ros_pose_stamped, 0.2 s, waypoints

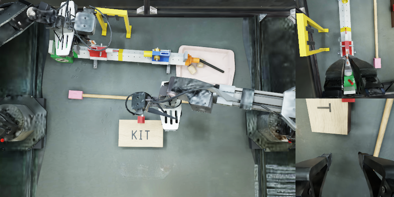R 24 -76 110, -27 -2 -96, 96 -1 -27, 42. L 256 186 178, -2 -44 -90, -100 7 -2, 3. Camera -1 4 897, 10 -1 -99, 0 -100 1
right_pose: {position: {x: 0.0235, y: -0.0755, z: 0.1099}, orientation: {x: -0.704, y: -0.696, z: 0.105, w: 0.091}}
right_gripper: {position: 0.0420}
left_pose: {position: {x: 0.2564, y: 0.1861, z: 0.1775}, orientation: {x: 0.662, y: -0.715, z: 0.159, w: 0.158}}
left_gripper: {position: 0.0031}

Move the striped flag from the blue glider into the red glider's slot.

right_pose: {position: {x: 0.0235, y: -0.0756, z: 0.1098}, orientation: {x: -0.704, y: -0.696, z: 0.105, w: 0.091}}
right_gripper: {position: 0.0424}
left_pose: {position: {x: 0.2558, y: 0.1878, z: 0.1634}, orientation: {x: 0.666, y: -0.714, z: 0.143, w: 0.162}}
left_gripper: {position: 0.0000}
